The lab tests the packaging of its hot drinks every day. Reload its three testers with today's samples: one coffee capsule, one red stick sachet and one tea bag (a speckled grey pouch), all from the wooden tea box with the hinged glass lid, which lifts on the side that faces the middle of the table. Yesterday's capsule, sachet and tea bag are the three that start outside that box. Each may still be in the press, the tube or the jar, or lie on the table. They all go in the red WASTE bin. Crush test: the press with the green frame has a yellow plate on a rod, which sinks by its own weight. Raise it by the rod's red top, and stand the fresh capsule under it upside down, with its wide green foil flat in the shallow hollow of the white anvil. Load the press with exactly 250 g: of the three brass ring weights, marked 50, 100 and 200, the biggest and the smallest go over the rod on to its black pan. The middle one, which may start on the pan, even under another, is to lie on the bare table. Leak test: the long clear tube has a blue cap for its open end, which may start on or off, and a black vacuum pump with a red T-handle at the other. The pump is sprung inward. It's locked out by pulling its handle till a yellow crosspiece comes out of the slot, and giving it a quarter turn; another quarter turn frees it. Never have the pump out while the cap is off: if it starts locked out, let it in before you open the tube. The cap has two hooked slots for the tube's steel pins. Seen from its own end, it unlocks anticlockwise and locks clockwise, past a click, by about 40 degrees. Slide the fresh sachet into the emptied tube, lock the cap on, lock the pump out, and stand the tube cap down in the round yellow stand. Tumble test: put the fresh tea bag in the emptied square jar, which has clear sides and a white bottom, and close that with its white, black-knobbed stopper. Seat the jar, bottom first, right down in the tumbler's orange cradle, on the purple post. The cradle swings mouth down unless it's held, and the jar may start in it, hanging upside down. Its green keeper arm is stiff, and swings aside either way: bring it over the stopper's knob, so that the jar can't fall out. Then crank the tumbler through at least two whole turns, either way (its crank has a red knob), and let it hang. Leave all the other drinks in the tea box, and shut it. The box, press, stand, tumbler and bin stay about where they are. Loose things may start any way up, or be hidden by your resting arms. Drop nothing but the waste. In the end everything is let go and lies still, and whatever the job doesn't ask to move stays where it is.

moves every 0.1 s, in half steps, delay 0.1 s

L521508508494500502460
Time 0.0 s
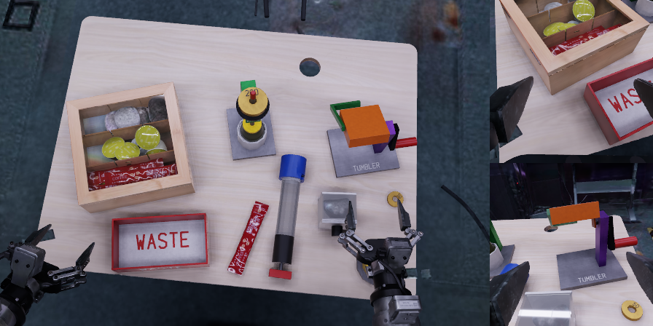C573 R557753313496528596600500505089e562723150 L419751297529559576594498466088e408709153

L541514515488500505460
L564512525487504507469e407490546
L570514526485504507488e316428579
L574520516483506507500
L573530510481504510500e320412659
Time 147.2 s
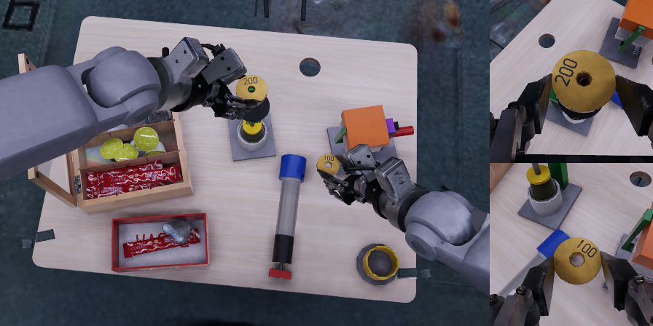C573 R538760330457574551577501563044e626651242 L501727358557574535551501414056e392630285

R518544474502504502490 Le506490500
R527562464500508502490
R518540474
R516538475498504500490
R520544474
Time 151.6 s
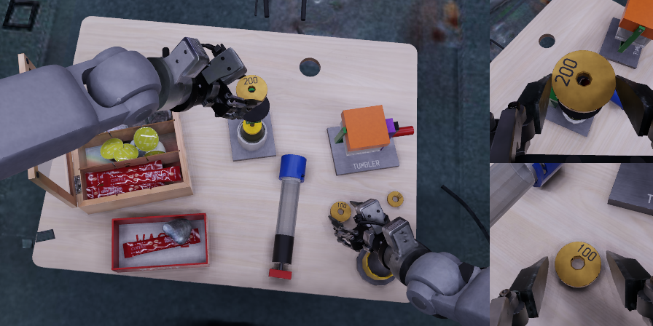C573 R549789314461574555582501557056e627664240 L501727358557574535551502414056e393629285

R523458490500494502494 L502514498
R548476504500486500500 L500518500
R565492515500480498500 L500522500
R560502517502490496500 L498518500
R559502515500490496500e506502475 L498520500
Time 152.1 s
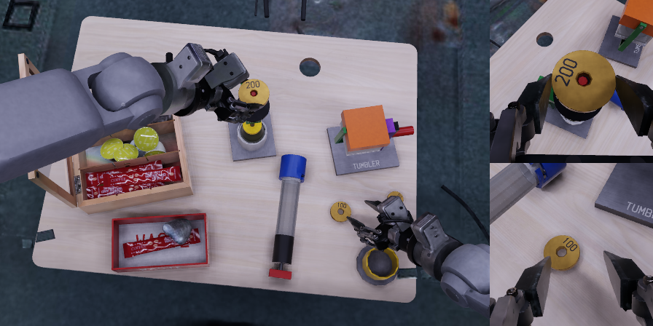C573 R558782313454574550575502566051e631659229 L502731358557574535551501414056e393631286

R563502511498480498500e504504478 L500524502
R578502522500484498500 L498526500
R568502519500486498500 L498524500
R555502514500486498500 L500522502
R545500514502488498500 L498520502e496520504
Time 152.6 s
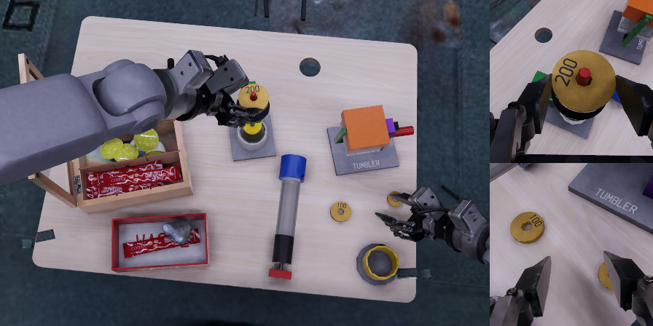C573 R572783316448575541564503577051e631659226 L502736358557574535551501414056e394633288

R537502511502490498500 L498514500e494518502
R529502508500492498500 L500510500
R516502503 L500506502
R512500503 L500508502
R512500501500496500500 L500510502
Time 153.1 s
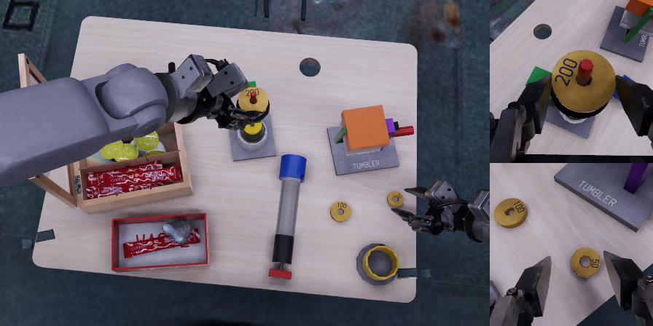C573 R579783318446576537559502581051e631659228 L502739357557574535551501414056e394636289

R514502501500494500500 L498512502
R514502501 L498512500
R514502501500496500500 L498512500
R512504499500494500500 L500512500
R510504499 L500510502
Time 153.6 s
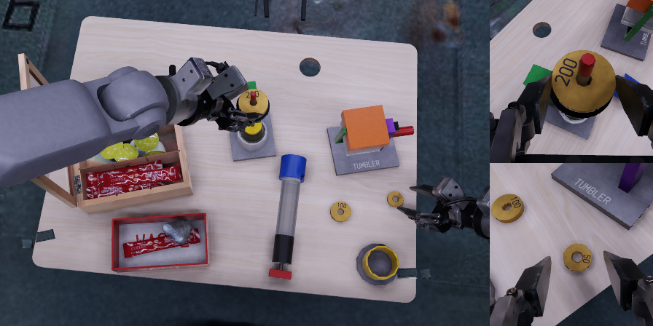C573 R582782319445575536556501583051e631659229 L502741357557574535551501414056e394637289

R506504498 L500506502500500500515
R502504496 L498502500500500500515
R500504496 L498502500500500500513
R500502496 L498502500500500502505
R500502496
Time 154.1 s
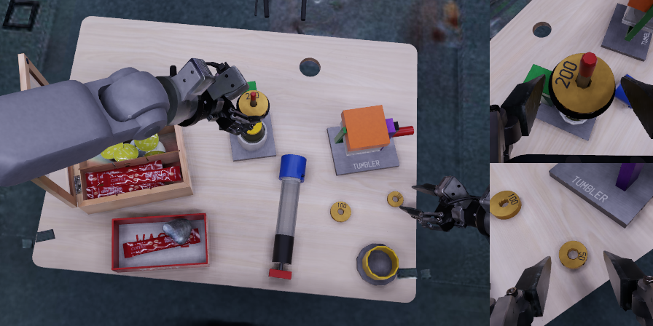C573 R583783320445575535555501584051e630659230 L502742358557574535551501414069e394638289

R500502496
R500502496 L498504498
R500502496 L498504498
R500502496
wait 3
R494514500
R488526503
R490522503
R492518503
R493516507
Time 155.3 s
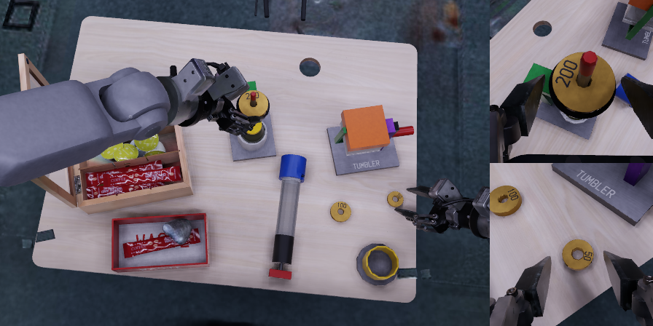C573 R581787319444575535554502584051e630660233 L502742358557575535551502414069e395637289

R490516505
R494512504
R496510506
R495512508
R493512509
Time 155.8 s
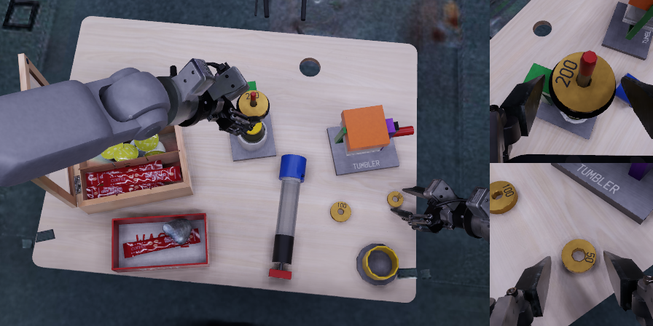C573 R580790320444576535554502584051e629661236 L502742358557575535551502414069e395637289

R493510507
R496506504500500498460
R498502504500500498460
R498498504500500500460
R498498502500500500468
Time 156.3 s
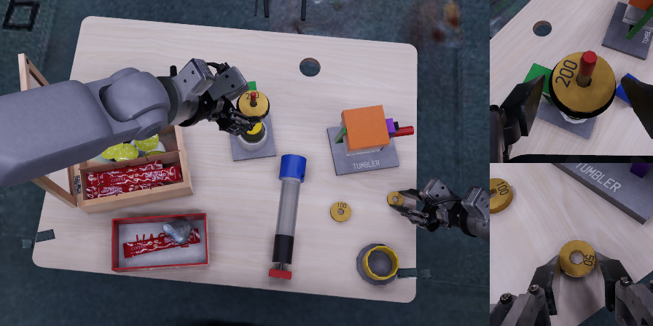C573 R579792321445576535555501584034e628662238 L502742358557575535551502414069e394637289

R498500502500500500468
R498500502500500500468
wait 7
R500478502 L488480495
R500458502 L477458488
R496444504 L471454486504496498500
R494442504 L472466482504494496500
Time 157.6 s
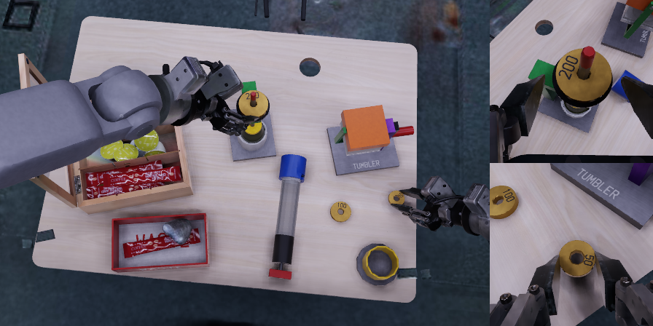C573 R579787320445576534555502584034e629660235 L498737356556574536552502414069e391636286

R472442504 L476500478507486493500
R450444506 L478522480511480493500e456538477
R450456506 L485532469505486494500e467540485
R450458506 L490526475505486492500
R446456504e505502484 L485526483509482493500
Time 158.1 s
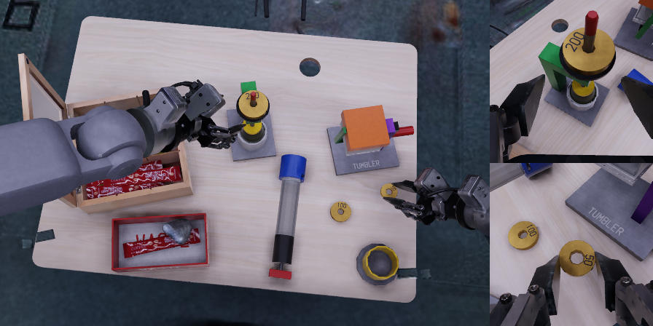C573 R571776321445576534555502584034e630657230 L492739353554568549563506423069e382640280

R434448505e503504486 L480536476509482493500
R454464504 L490524479506490496500
R456466502 L488526479504488496500
R450460504 L485524487509482493500
R434448505502500502490 L480536476509480493500e488550497
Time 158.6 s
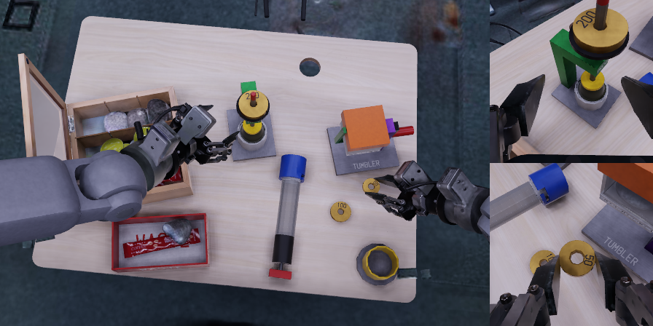C573 R560767322445577534555502583034e631657228 L488744350549561563574509434069e379647279

R454464504 L488526481506488496500e490538497
R454464504502500502490 L495526482504488494500
R448460508500504500490 L493522491509482491500
R432450507502502500490 L496536480509482491500
R452464506e499504508 L499526484504490496500
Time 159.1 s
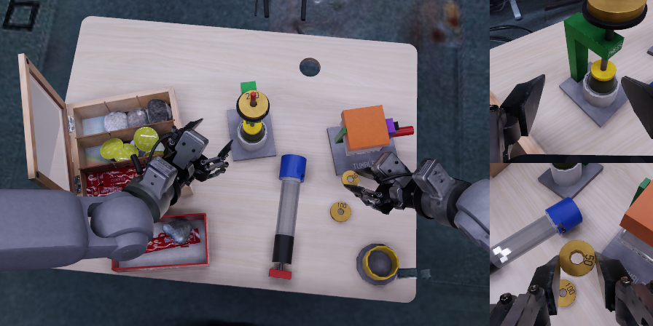C573 R547758324447576536558502582034e630655230 L484751347541552575584510447069e379658281

R457466514502502502490e495504516 L505526486504488496500
R452464524 L507524493509482493500
R440456529500502500490 L515538485509482493500
R460466521 L505526494506488496500e523550512
R462468525502502500490 L514526495506488496500e527556512
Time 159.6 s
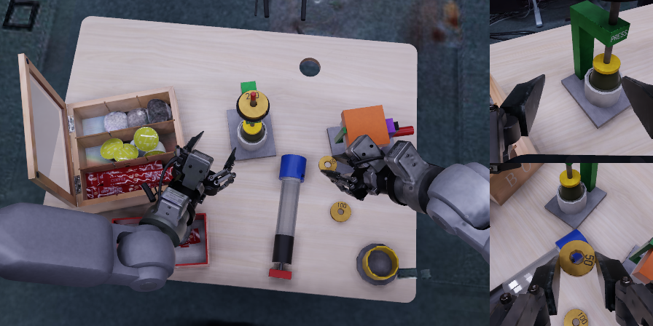C573 R536749328448576538560502580034e628654237 L485757344533544583591509459069e387670287

R457466534 L516524503510482495500
R445454541502502500490 L529534492509482493500
R466468529 L518522497508488495500
R466468529504502500490 L520526498506488496500e532566495
R461466535502506500490e473470544 L520524504509480493500e541586489
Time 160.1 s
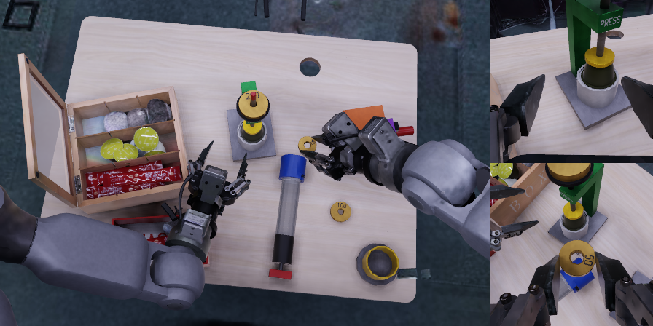C573 R526742335449576539563502578034e624651246 L489763344523536590596508472069e397685290

R447454540e466462553 L530534496509478491500
R466468529 L520526498505486494500
R468470531502502500490 L516524501506488496500e524572470
R461466535500506500490 L516522505510482495500e526596450
R451456540502504500490e458456546 L522536496507480493500
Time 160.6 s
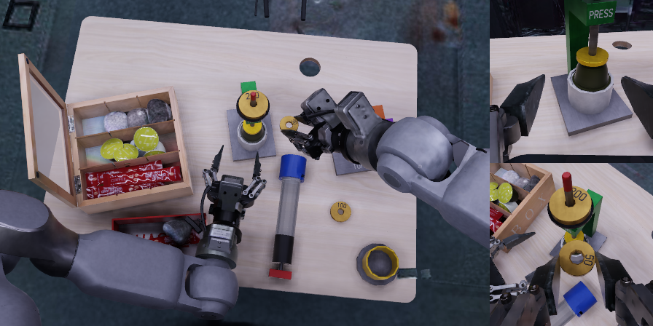C573 R516734343450576541566502575034e618646256 L495768343511527596599504487069e406703286

R464468529e465452533 L514526499506486496500
R474478528504502498490 L504522500504488498500e514562449
R476486528 L506514504504490498500e512554451
R472484526 L508516499502492498500
R478488522e468466523 L504512502502494498500
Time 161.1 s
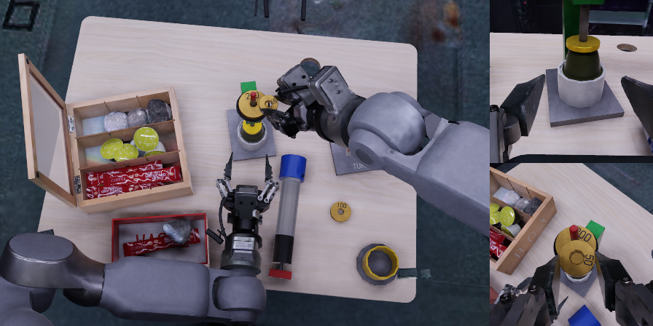C573 R507728350451576543568502574034e610639264 L499773343502522598600501498069e412722273

R485492513500502500490e473460514 L502506502e505530463
R493498513 Le494534456
R493500515 L492508501
R491500513 L494504502
R489502509e479476510 Le497522466
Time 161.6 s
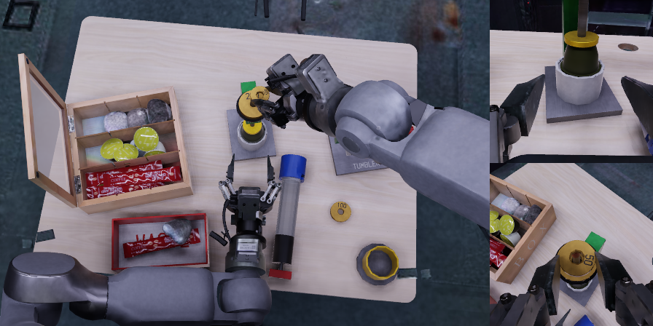C573 R504728353452576543568502573034e604634268 L500774343501521598600500499069e413727266

R489500511e477470510 Le496528454
R495502510 L492508501
R495500510 L496504502
R495500506 L498500502e501520466
R496500502e490486503 Le501520466
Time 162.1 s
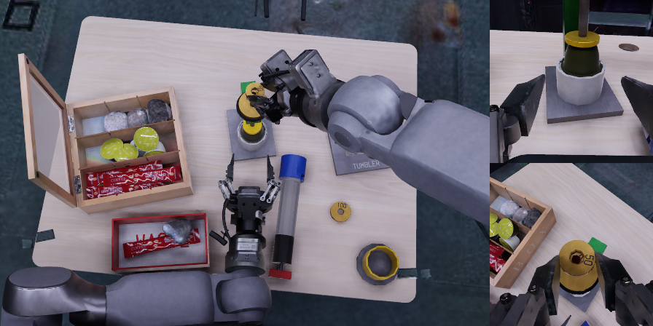C573 R502728355452576543568501573034e600631270 L500773343501521598600500499069e412731261

Re492486501 L494506498
hold
R500496502
R498496502
hold
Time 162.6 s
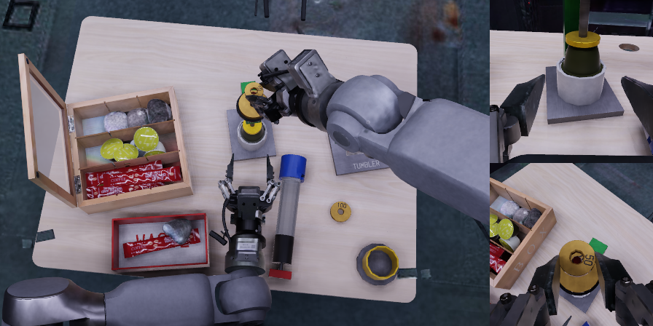C573 R502728355452576543568502573034e599630271 L500774343500521598600500500069e412733257

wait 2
R500504500
R498510500
R500516500
R500516500
R502522500
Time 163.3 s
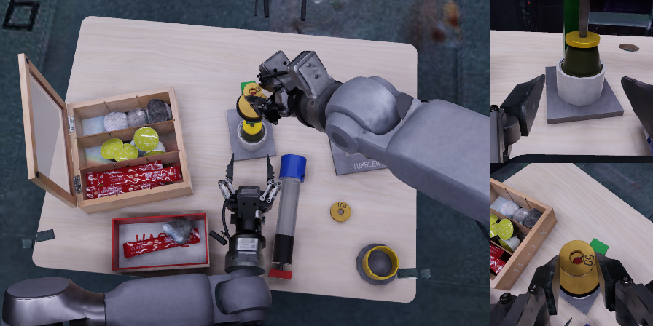C573 R501730356452576543568502573034e599630271 L500774343500521598600500500069e412733257

R502530500e493504509
R502534500e491506511
R502532498
R502526500
R502518500
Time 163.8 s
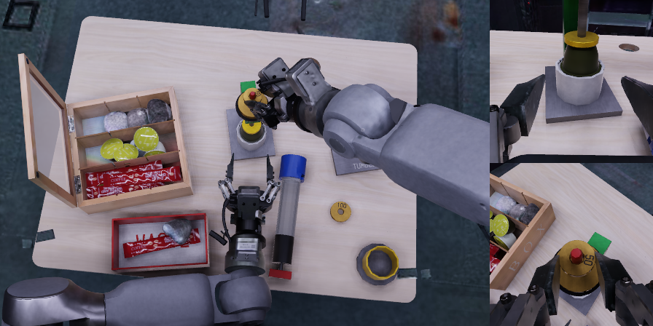C573 R501736356451576543568502573034e597632273 L500774343500521598600500500069e412733257

R502514500
R500514500
R502518500
R502518500
R502516500
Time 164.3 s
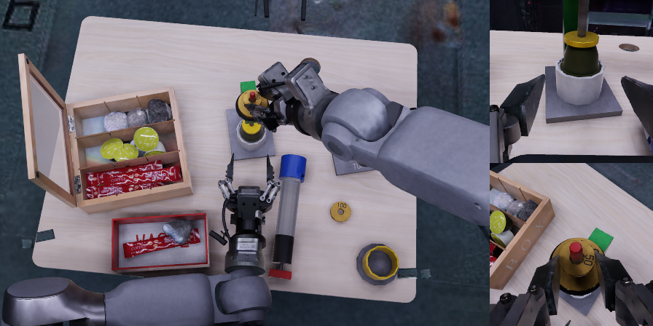C573 R501739356451576543568502573034e597633274 L500774343500521598600500500069e412733257

R502510500500500500516
R502504500502500500515
R502502500500500500514
R502504496500500500506
R502504498
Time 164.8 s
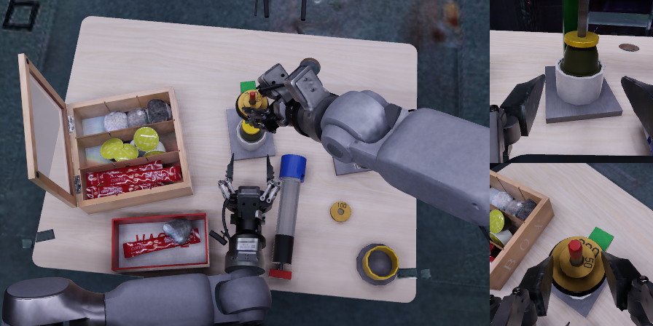C573 R501740356451576544568501573047e597634275 L500774343500521598600500500069e412733257

R502504498
R502504498
R502504498
R502504498
hold
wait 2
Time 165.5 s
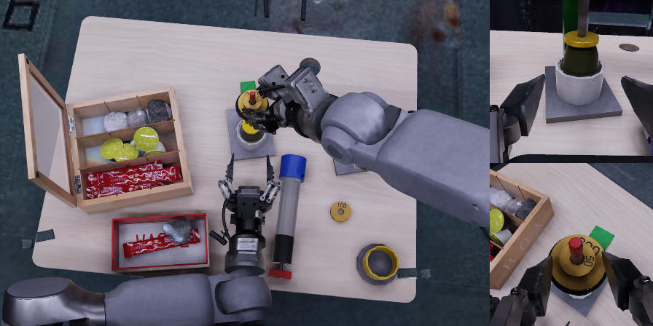C573 R501741356451576544568501573048e597635274 L500774343500521598600500500069e412733257

hold
R498492502504500506500 L499504518
R496486504511500511500 L501508536
R496482502515500517500 L498506548e513512485
R496482500516500519500 L500506546e514516479
R500490498509502513500 L494510531
R500494498507500509500 L498508526
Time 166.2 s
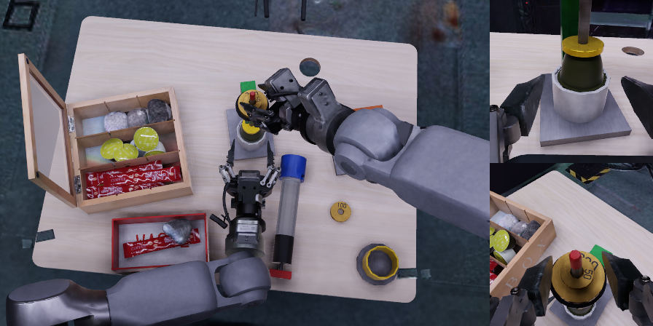C573 R500737357443564552568501573048e602638271 L500775352501521598600500499069e413734256

R496492498507500507500 L502506524
R498494498504500506500 L500502524e509508491
R498496498 L501502516e509510487
L499506510
Re506510498 L501504510
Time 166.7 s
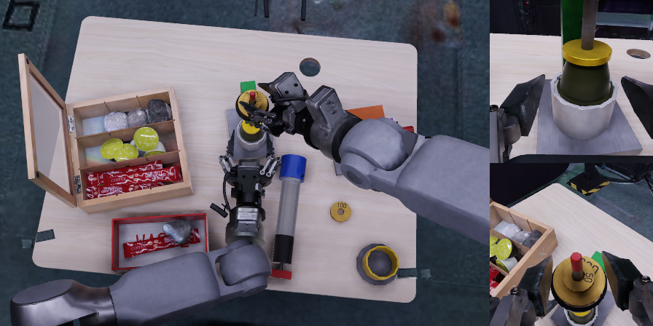C573 R500735357440558555568501573048e605640270 L500776357500521598600500500069e415735255

Re506510498 L501502512
L503500514
L501502514
L503500510
R500500500500500502460 L500500504502500500460
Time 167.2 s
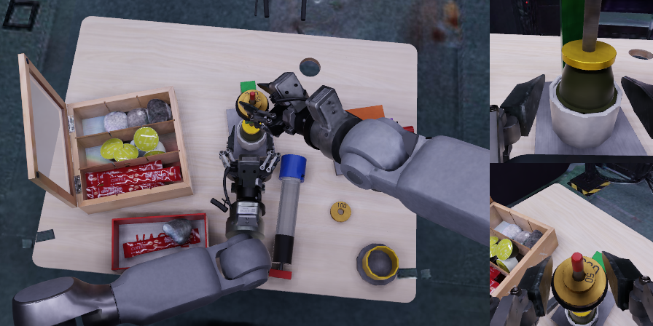C573 R500735357440558555568501573048e606642269 L500777360500521598600500500069e416735256

R500500500500500502460 L502500500502500500460
R500500500500500500462 L502500500500500500460
R498498502500500500481 L502502500500500500460
R498498502500500500491 L502502500500500500460
R498498502500500500491 L502502500500500500460
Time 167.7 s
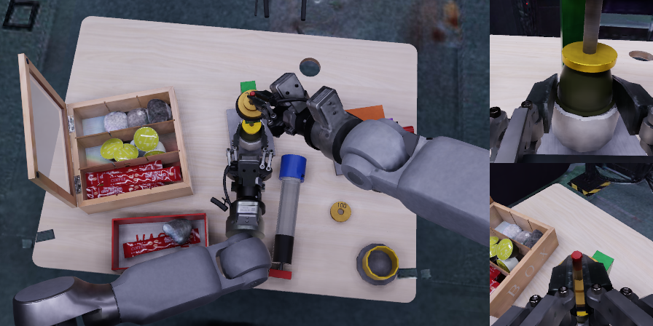C573 R500735357440558555568502573010e606642269 L500777360500520598600500500047e416735256

R498498502500500500491 L502502498
L502502498
L500500500
L502500500
L502502498
R500486500
R500472500
R500462502 L502490498
R500462502 L502480496
R500474502 L500482478
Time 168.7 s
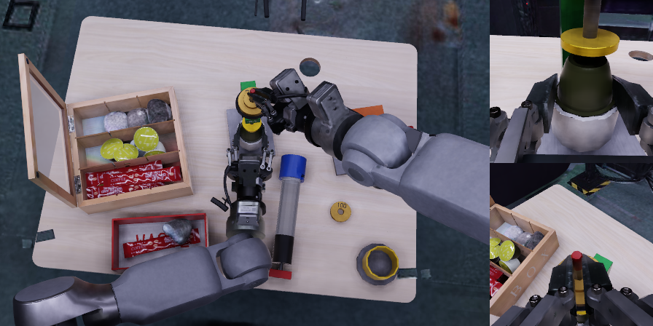C573 R500732357440559554568502573010e606640268 L500776360500521598600501499047e416735256

R498484502 L497490460
R498490502 L500500450e489516461
R500490502 L502500454e492518456
R500490502 L499500462
R500490502 L498498472
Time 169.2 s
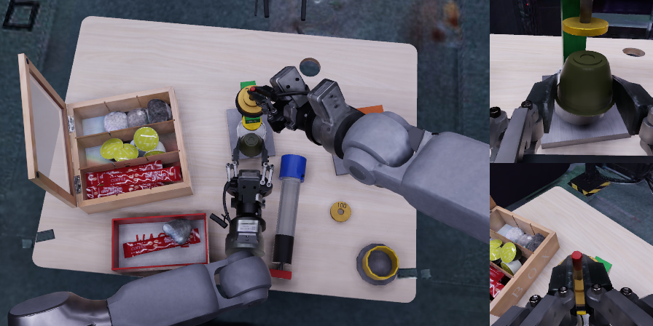C573 R500730357440559554568502573010e606639268 L500775351501521598600500499047e414737250

R498492502 L499498484
R498492502 L501500486e500508476
R500492500 L499498486e500510472
R500494500 L499500484
R498494502 L501496488
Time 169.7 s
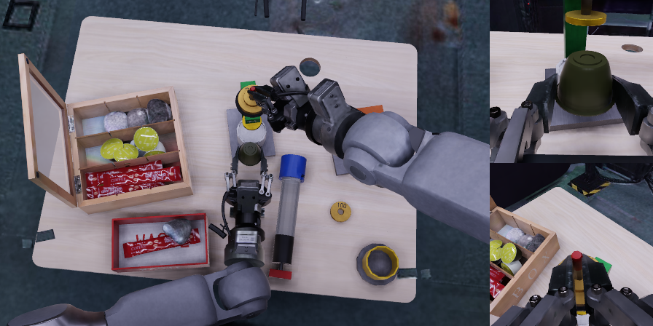C573 R500730357440559554568502573010e606639268 L499775346500521598600501499047e413739245

R498496502 L499498488
R498496500 L499498486
R500496500 L499498486e502508474
R500496502 L501498492e502508476
R498496502
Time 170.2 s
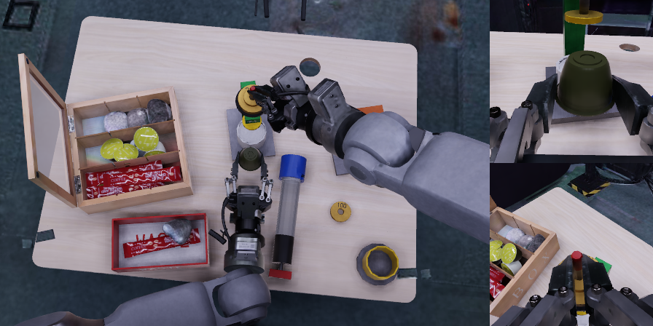C573 R500730357440559554568502573010e607639268 L499775343501520598600501499047e413740242

R498496500
R500496500
R500496502
R500496502
R498496500
R498496500
R500496502
R500496502
R498496500
R498496500
R500496502
R500510502
R498524500
R498536500
R500538500
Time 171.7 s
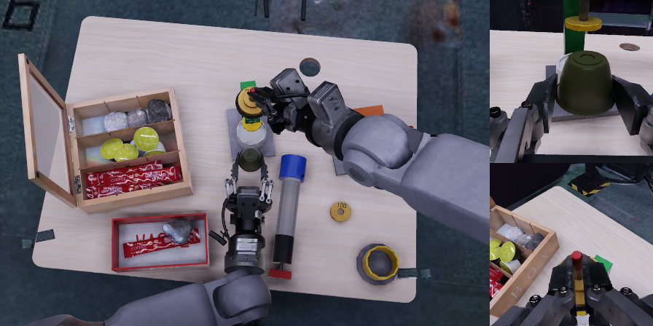C573 R500733357440558554568502573010e606640268 L500774343500521598600500500047e414740241

R500524500
R500520500
R498522502
R498522502e500522504
R500516500e504520502
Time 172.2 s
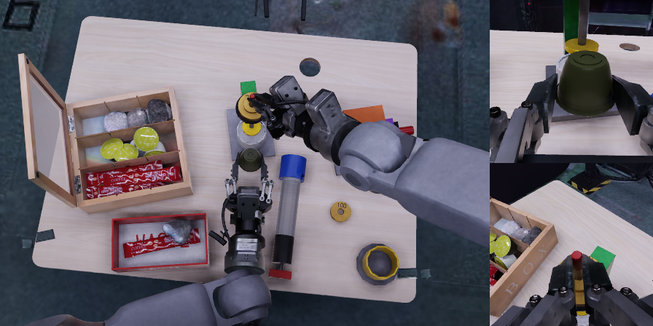C573 R500739357440559554568502573010e605643270 L500774343500521598600500500047e414740241

R500510502
R498510502
R500514502
R500514502
R498510502
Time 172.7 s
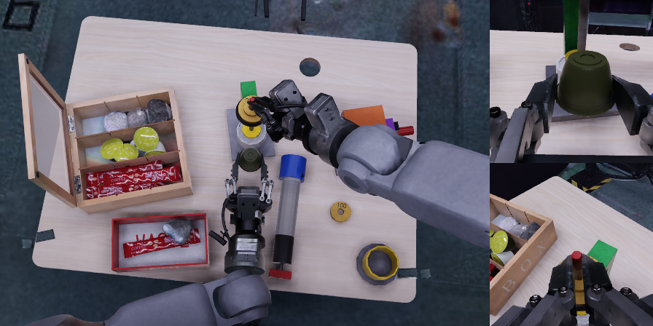C573 R500743357440559554568502573010e605647271 L500774343500521598600500500047e414740241

R500504502502500500527
R500500502502500500527
R500500500500500500523
R500502498500500500508
R500504498
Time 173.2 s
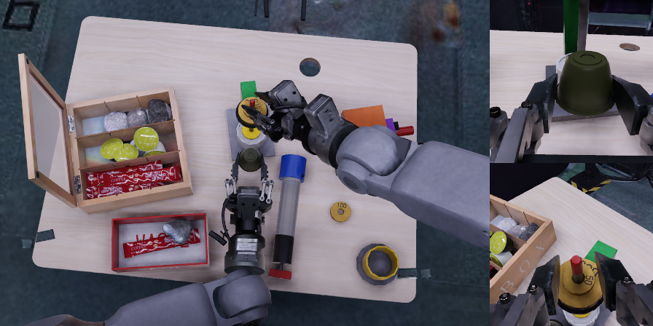C573 R499743357440558555568501573035e605647271 L500774343500521598600500500047e414740241

R502504498
R502504498
R502506496
R502506496
R502504498
R502506498
R502506496
R502506496
R502506496
R502506496
R502506496
R502504498
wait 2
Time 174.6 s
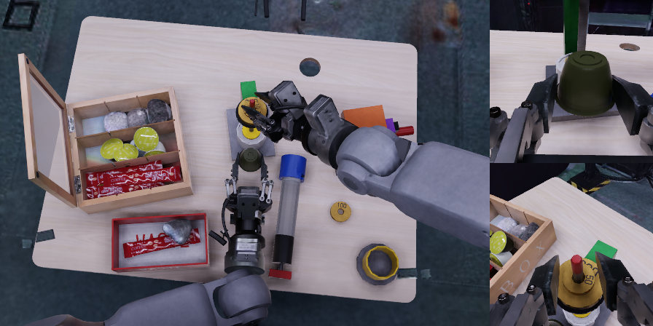C573 R500743357440558555568501573036e605647271 L500774343500521598600500500047e413740240

hold
R511490489 L484496481492500501490
R522480478 L471492464486500499490
R524476478 L460484451482500499490
R518480480 L459482445478500500490e455494443
R515482485 L462480447480500498490e463496437
R507490491 L457482445480498498490
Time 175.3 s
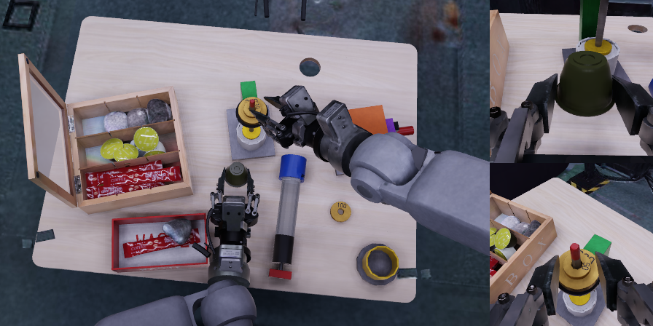C573 R504739353440558555568501573036e610645266 L492772333500535594600502499047e404738233

R502496498 L455482443480500500490
L459480445480500498490
L455480445478500500490e471488438
L455480445478500500490e476490430
L453484444478498498490
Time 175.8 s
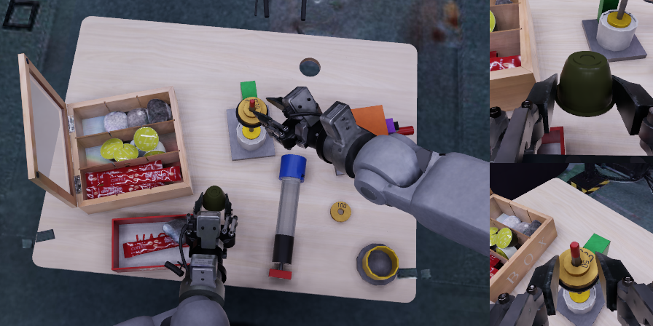C573 R505738353440558555568501573036e611644265 L481769318500553585600502499047e395735221

L448486452480498500490
L444488456478500500490
L440490459478500500490e463470461
L437492465480498500490e459466465
L435500467480498500490
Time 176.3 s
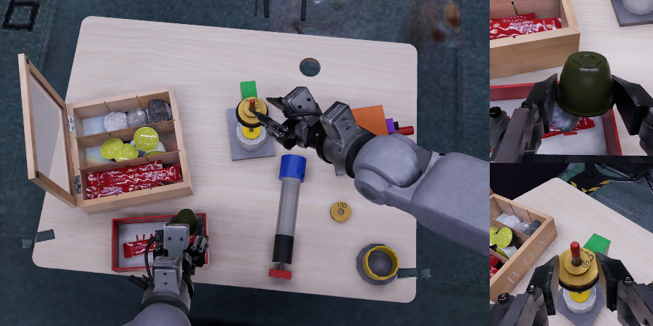C573 R505738352440558555568501573036e611644265 L467768306500570572600501498047e385728212

L430500474480500502490
L432506475480500502490
L434508479482498501490
L449510484486500503490e445436520
L467520495494500502490e460452525
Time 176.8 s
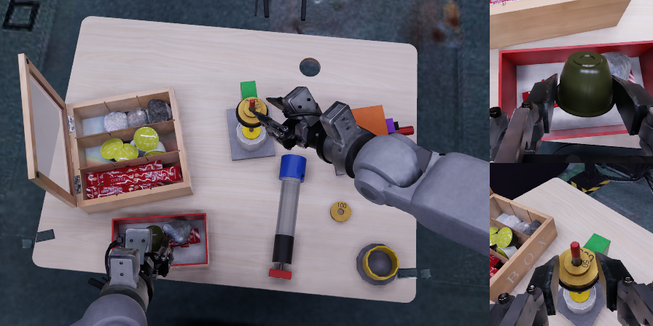C573 R505738352440558555568501573036e611644265 L451770298500582557600501499047e373716209

L484530499
L488536495496500500490
L489532493
L492526497
L496522498e493492517
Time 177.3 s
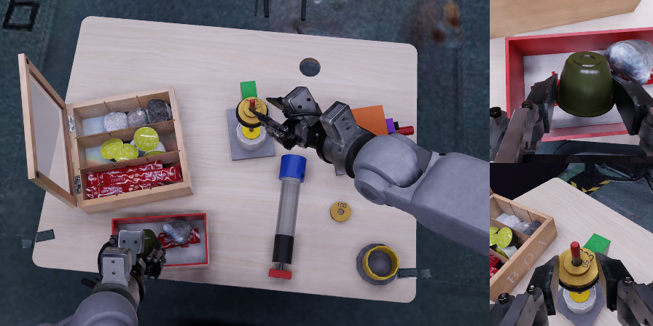C573 R505738352440558555568501573036e611644265 L448776297500583555600501498047e368709211

L496518498e492492521
L496514500
L498514500
L498514500
L498514500
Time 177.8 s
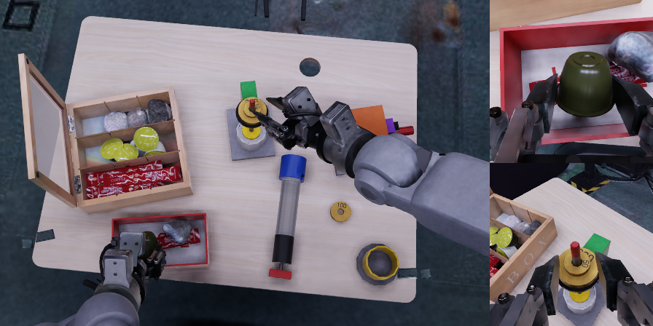C573 R505738352440558555568501573036e611644265 L448780297500583555600501498047e367708213

L498510500498498500514
L498506498498498502514e499498510
L498502500500500502512e497496510
L498502500500500500505
hold
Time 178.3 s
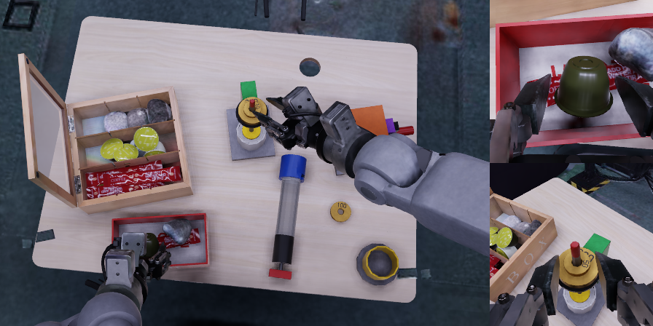C573 R505738352440558555568501573036e611644265 L448781297499584555600502499059e367709214

L496502500
L496502500
L496502500
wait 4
L500474500
L500448500
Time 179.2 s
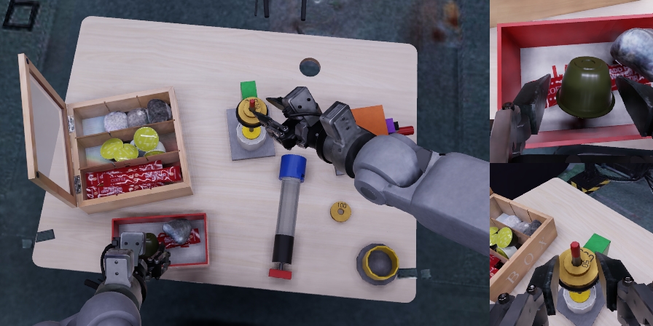C573 R505738352440558555568501573036e611644265 L447781297499584554600502499060e367708214

L504428506
L505426508
L503448536502498498506
L499472564500496496506
L494488579498492496500e511512559
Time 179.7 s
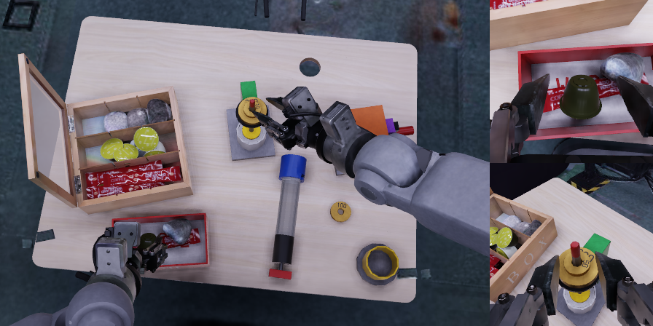C573 R505738352440558555568501573036e611644265 L448768301500585553600501500063e367708218

L490492581500492498500e507504566
L490494581500492498500
L496498552
L494496555498494498500e504494546
L497498562496494496500e505488558
